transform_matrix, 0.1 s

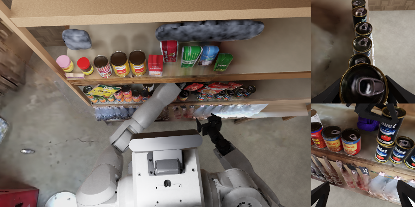R 352 -260 155, 86 21 -47, 24 -97 0, 89. L 532 -288 161, -5 -80 -59, -100 5 2, 54. Camera 74 31 1346, 30 -2 -95, -6 -100 0
right matrix: 0.456 0.237 0.858 0.352 0.112 -0.972 0.209 -0.260 0.883 0.001 -0.470 0.155; gripper: 0.089
left matrix: -0.013 -0.999 -0.049 0.532 -0.592 0.047 -0.804 -0.288 0.806 0.018 -0.592 0.161; gripper: 0.054

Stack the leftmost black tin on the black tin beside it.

right matrix: 0.456 0.238 0.858 0.352 0.113 -0.971 0.209 -0.260 0.883 0.002 -0.469 0.155
left matrix: -0.026 -0.998 -0.051 0.533 -0.605 0.056 -0.794 -0.289 0.796 0.010 -0.606 0.159; gripper: 0.070
